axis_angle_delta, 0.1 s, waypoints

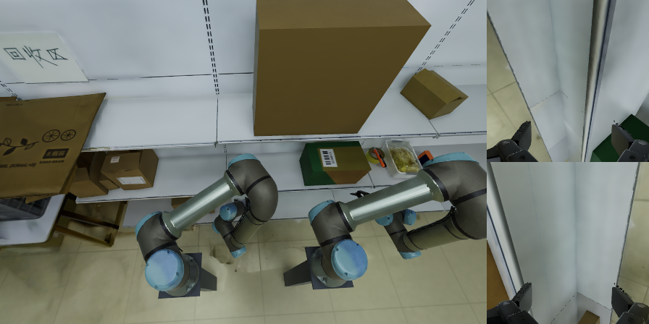R 364 -614 542, 56 42 -71, -80 6 -60, 88. L 384 -85 586, 44 -65 -62, 78 -6 62, 88. Camera -87 43 1757, 53 -2 -85, -5 -100 -1

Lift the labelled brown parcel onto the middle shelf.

right position: -0.4 1.8 -1.4; rotation: 0.75 -0.61 0.25 1.4
left position: -0.7 2.2 -1.2; rotation: -0.24 0.16 0.96 1.0
